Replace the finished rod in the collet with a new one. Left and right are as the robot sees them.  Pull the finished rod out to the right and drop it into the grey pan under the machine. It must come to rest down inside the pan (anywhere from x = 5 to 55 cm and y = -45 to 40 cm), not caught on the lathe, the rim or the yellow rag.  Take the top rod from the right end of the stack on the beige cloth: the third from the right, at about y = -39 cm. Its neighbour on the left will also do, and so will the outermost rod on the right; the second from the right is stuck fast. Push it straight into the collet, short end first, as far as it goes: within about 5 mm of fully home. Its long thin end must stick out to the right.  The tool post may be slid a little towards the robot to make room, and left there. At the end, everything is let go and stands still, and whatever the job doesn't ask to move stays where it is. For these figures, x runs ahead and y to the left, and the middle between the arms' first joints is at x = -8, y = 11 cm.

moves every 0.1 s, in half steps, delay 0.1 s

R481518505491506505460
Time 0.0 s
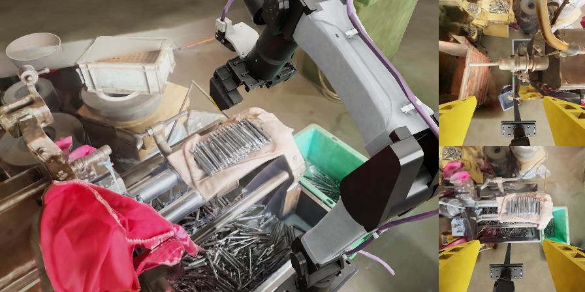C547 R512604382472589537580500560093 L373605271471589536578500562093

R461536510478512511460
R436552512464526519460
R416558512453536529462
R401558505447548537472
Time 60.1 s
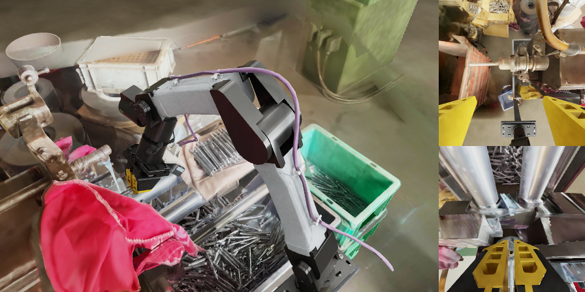C547 R452662367461586465563497422005 L373605271471589536578500562093

R461504481
R462510480
R470518480
R473522483
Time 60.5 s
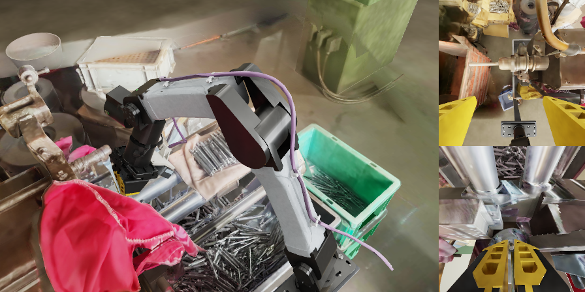C547 R446660363461585466563498423005 L373605271471589536578500562093

R474522487
R473522483
R470522480
R463522475
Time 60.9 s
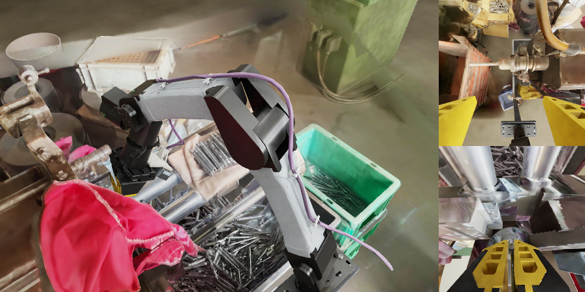C547 R446660363462586466562497422005 L373605271471589536578500562093

R465522477
R465522477
R472516480496496505500
R480508481496496505500
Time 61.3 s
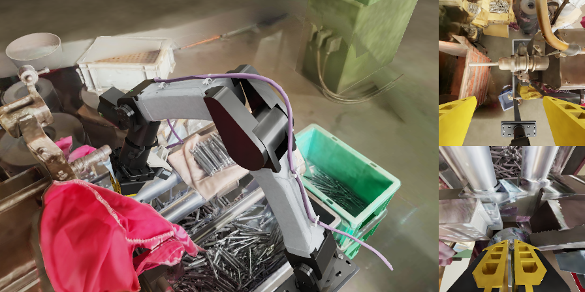C547 R446660363463587467561496421005 L373605271471589536578500562093

R480508481496496505500
R480508481496496505500
R480508481496496505500
R480508481496496505500
R478508482496496505500
R481508482496496505500
R481508482496496505500
R481508482496496505500
R480508484496496505500
R481508482496496505500
R480508484498496506500
R480508484496496505500
R481508482496496505500
R509480502499496504516
R539450519502498504516
R554430538515498494509
R571416558528498481500
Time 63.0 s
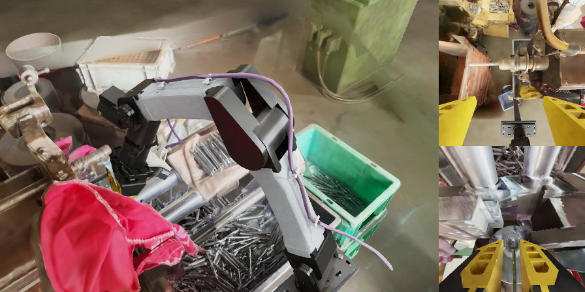C547 R445658363461586467561497421020 L373605271471589536578500562093

R571434558536496462500
R577468545537492445500
R581492527531494440500
R583510518524494442500
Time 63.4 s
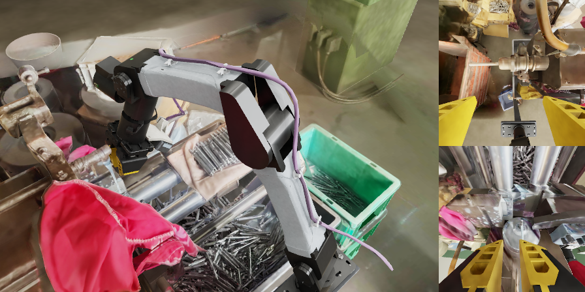C547 R448645370466592480562506422020 L373605271471589536578500562093

R574526514515496450500
R564526516511498460500
R550528515504502473500
R538530510501504480500
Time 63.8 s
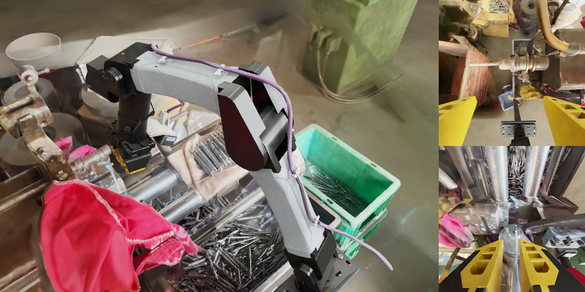C547 R452645370478596485563502423020 L373605271471589536578500562093

R534528509499504482500
R534528509501504480500
R535528511501504480500
R535528511501502480500
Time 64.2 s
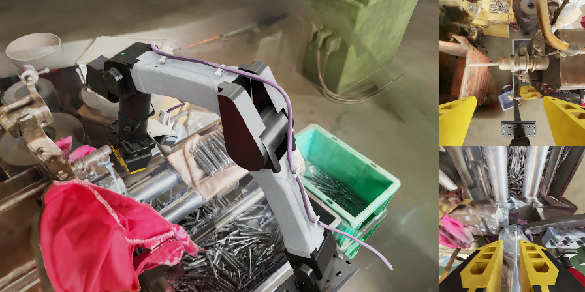C547 R452645370478596485563502422020 L373605271471589536578500562093

R535528511501502480500
R535528511501502480500
R535528511501502480500
R535528511501502480500
R535528511501502480500
R534526509501502483500
R529520505501502486500
R523512503500500490500
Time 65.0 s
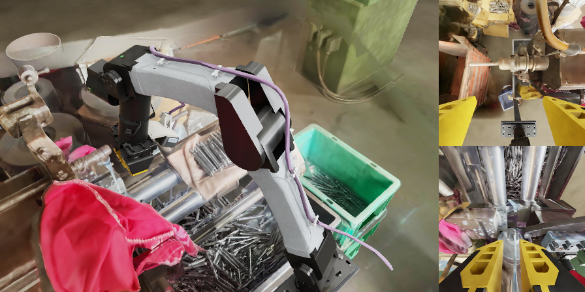C547 R453647370482597485563500422020 L373605271471589536578500562093

R517506504501500493500
R517506504501500493500
R516506503501500493500
R516506503501500493500
R516506503501500493500
R516506503499500494500
R516506503499500494500
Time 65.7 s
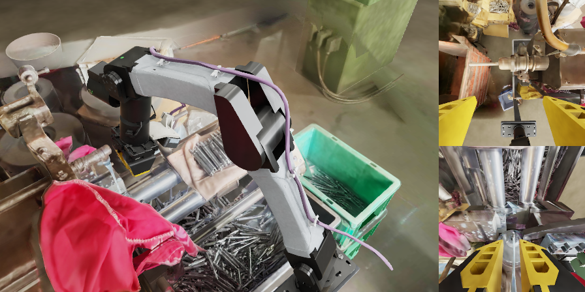C547 R454648370483598485563499422020 L373605271471589536578500562093

R514506501499500494500
R514506501499500494500
R514506501499500494500
R514506501499500494500
R514506501499500494500
R513504503
R510502503
R507502503
R505500504
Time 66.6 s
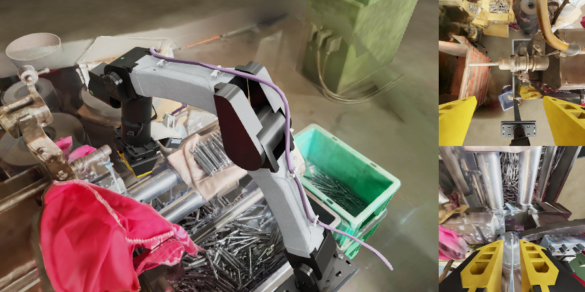C547 R455648370485598485563497422020 L373605271471589536578500562093

R505500504
R505500504
R505500504
R505500504
R503500503
R503500503
R503500503
R503500503
R503500503
R503500503
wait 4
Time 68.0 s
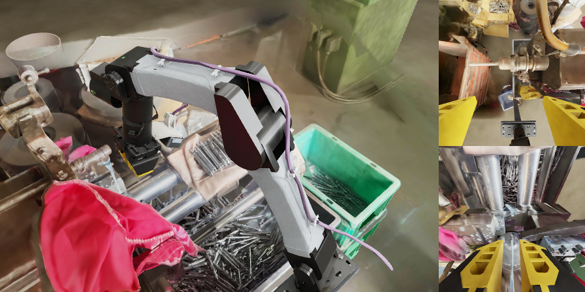C547 R456648371486598485562497422020 L373605271471589536578500562093

hold
hold
hold
hold
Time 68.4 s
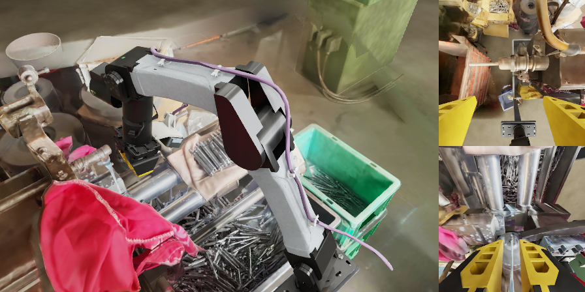C547 R456648371486598485563497422020 L373605271471589536578500562093

hold
hold
hold
hold
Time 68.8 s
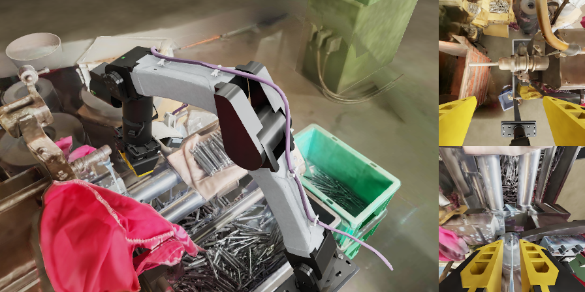C547 R456648371486598485563497422020 L373605271471589536578500562093

done
